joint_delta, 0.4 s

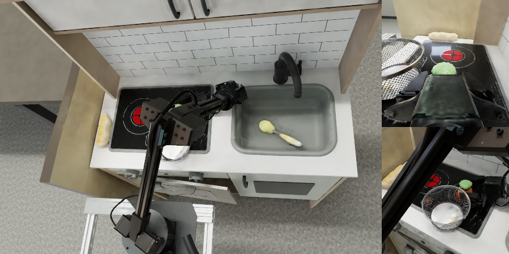R joints -30 46 3 52 102 -151, 305 -38 26, -14 96 -26, 99 14 1, 50. Camera -9 -250 737, 35 23 -91, 6 -97 -23

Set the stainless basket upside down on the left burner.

R435421486461573552501
